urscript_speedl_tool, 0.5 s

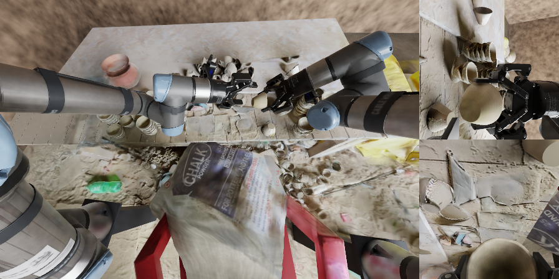R 186 451 362, -72 69 3, 6 10 -99, 72. L 123 389 354, 90 37 22, 38 -93 0, 88. Camera 584, -5 91 41, 100 6 0

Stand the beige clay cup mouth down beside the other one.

speedl(in_tool([-0.041, 0.001, -0.018, -0.04, -0.44, 0.14]), a=5) # right
rq_move(159) # right
speedl(in_tool([0.000, 0.000, 0.000, 0.00, 0.00, 0.00]), a=5) # left
rq_move(0) # left
